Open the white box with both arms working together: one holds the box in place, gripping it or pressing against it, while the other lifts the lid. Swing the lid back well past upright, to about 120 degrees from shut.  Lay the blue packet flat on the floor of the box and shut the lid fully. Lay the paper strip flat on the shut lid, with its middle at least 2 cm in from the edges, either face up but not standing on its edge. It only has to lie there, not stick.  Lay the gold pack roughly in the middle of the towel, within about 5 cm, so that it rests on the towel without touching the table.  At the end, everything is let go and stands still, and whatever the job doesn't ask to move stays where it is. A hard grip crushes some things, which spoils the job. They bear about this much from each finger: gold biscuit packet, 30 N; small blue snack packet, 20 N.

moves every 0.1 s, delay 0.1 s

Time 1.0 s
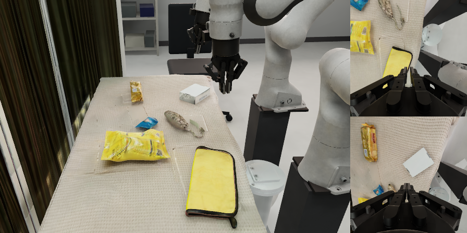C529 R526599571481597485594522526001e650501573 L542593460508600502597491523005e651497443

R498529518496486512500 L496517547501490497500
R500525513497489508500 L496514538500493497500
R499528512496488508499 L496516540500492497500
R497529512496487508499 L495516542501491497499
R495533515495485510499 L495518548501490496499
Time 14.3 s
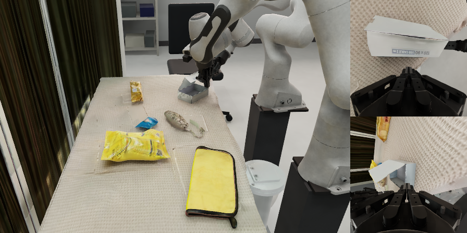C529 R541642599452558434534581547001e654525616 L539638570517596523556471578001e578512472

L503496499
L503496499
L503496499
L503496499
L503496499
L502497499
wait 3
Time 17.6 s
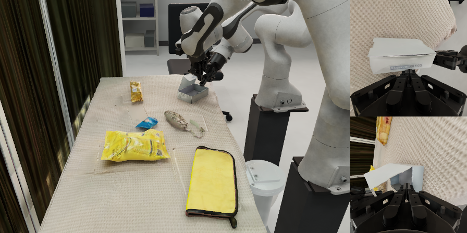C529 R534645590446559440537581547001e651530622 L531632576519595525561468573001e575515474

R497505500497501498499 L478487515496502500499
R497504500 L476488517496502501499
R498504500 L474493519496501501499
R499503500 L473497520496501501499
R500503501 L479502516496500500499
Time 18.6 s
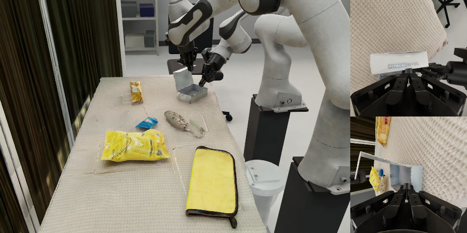C529 R533646590446558439538581544001e650531624 L519624586520595526562467571001e571522478

R501503501 L487506508495500501499
R501503501 L486506507495500501499
R501503501 L486506507495499501499
R501503501 L486506507495499501499
R501503501 L487506506495499501499
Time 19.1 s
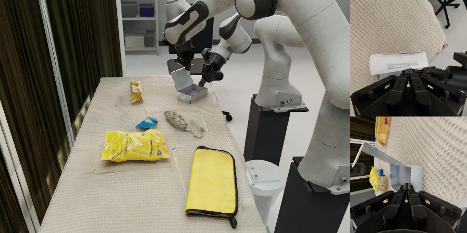C529 R533646590446558439538581544001e650531624 L517625589520595526563467571001e569525480

R501503501 L490506503495499501499
R501503501 L492505502495499501499
R501503501 L493505500495500501499
R501503501 L494504499495500501499
R501503501 L494504499495500501499
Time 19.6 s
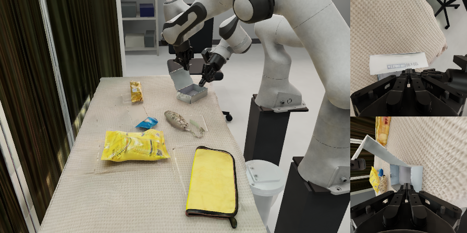C529 R533646590446558439538581544001e650531624 L515625590520594526562467571001e568528482

R501503501 L494504499495500501499
R501503501 L494504498495500501499
R501503501 L494504498496499502499
R501503501 L494504498496499502499
R501503501 L494504498496499502499
R501503501 L494504498496499502499
R501503501 L494504498496499502499
R501503501 L494504498496499502499
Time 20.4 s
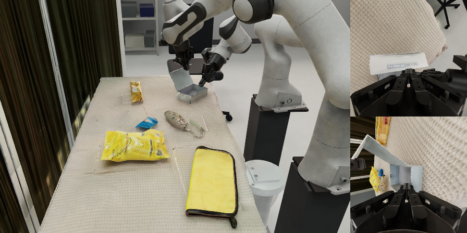C529 R533646590446558439538581544001e650531624 L515625590520594526562467571001e568528482

R501503501 L495504499496500501499
R501503501 L498503500497500500499
R501503501 L499502501
R501503501
R501503501
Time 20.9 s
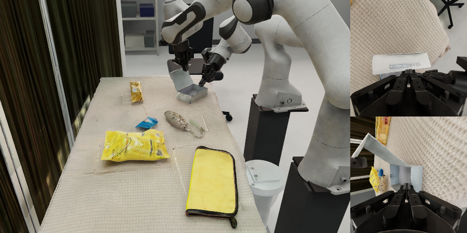C529 R533646590446558439538581544001e650531624 L514626590519595523562470572001e568529483

R501503501
R501503501
R501503501
R501503501
R501503501
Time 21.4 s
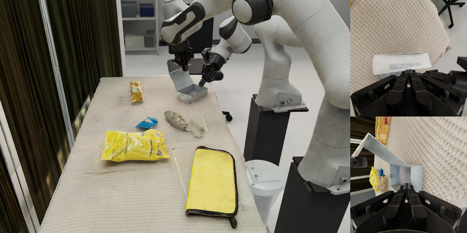C529 R533646590446558439538581544001e650531624 L514626590519595522562470572001e568529483

R501503501
R501503501
R501503501
R500495501 L502488498
R500487500 L505476495
R500478500 L503463485500505502540
R500470499 L502453474500509502540
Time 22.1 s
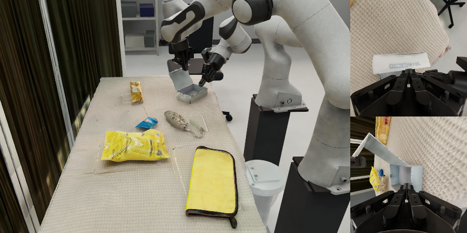C529 R532645590446558439538581544001e650531623 L514624590519596522562471572003e568529483

R502470509 L495461461500517504540
R505474518502500498499 L489474451500522504540
R508483517502500498499 L492489457500519503540
R507488528503500496499 L494499460500519503534
R505491537503500495499 L496503464500519503525
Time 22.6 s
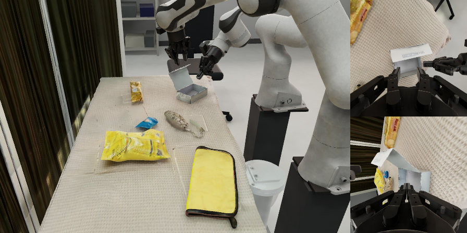C529 R530637593445558439537582544001e653528620 L508613579518597518575475561043e569523477

R504491545504499495499 L497502464500521503517
R497491549505499494499 L496501463501521503508
R490491548506498493499 L495500462501521503500
R484492545507498491499 L494500461501521503500
R487494531506497492499 L499499469500516502500
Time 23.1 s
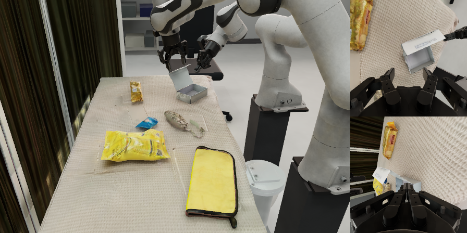C529 R527634609446561442540579545001e651527620 L503616569518597514588478543064e568521474

R480495522508497491499 L499501469500516503500
R474497516509498490499 L499503469500518503500
R468498514510498489499 L497505466501520503500
R466499512511499489499 L493509460501523504500
R468501511511499489499 L490511455501525504500
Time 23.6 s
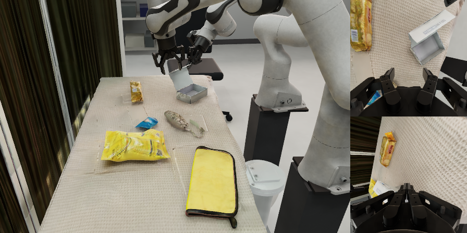C529 R515633615451568445545574551001e638523624 L498618559516598509595482525064e567520470

R479502510509500491499 L493510462501521504500
R492502511507500493499 L493511463502521504500
R503502512506500495499 L492512463502523505500
R509502512504501497499 L495509469502520505500
R510502510503501497499 L493511466503521505500
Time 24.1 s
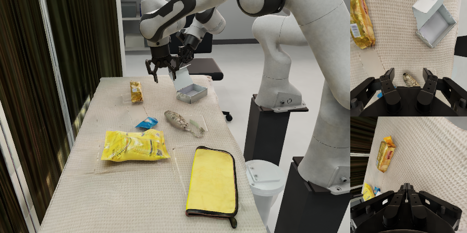C529 R505633615456574449548567556001e626520625 L491623545515599504599485501064e565520466

R510501508503501498499 L491512464503523506500
R509500507503500498499 L494509469503520505500
R508499507503500498499 L492511466502521505500
R508499507503500498499 L491512464502523505500
R508499507503500498499 L494509469502521505500
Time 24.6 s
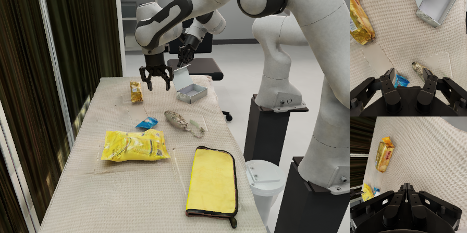C529 R506633616457574449549567556001e626519625 L485628533511599501597490478064e563520461

R508499507503500498499 L492511467503522505500
R508499507503500498499 L491512465503523505500
R508499506503500498499 L494510470503520505500
R507499505 L495510471502519504500
R506499502 L496509475502517504500
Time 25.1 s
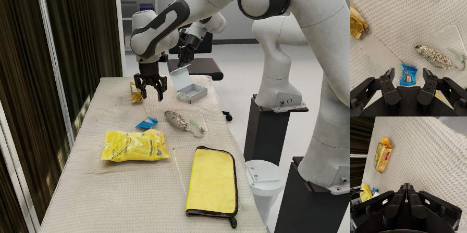C529 R507633617457576451550565557001e625518624 L479633521507600499590494456064e562520457

R504498499 L497508478502516504500
R503498498 L498507481503515504500
R503498497 L500506485503512503500
R503498497 L502505487503511503500
R503498497 L502504489502509503500
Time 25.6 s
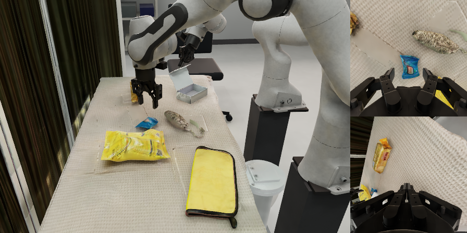C529 R507633618457576452550564558001e625518623 L476636514503600498582496443064e561520454

R503498497 L503503491502509502500
R503498497 L503503491502508502500
R503498497 L502504491503508502500
R503499497 L502504492503507502500
R503500497 L503503494503506502500
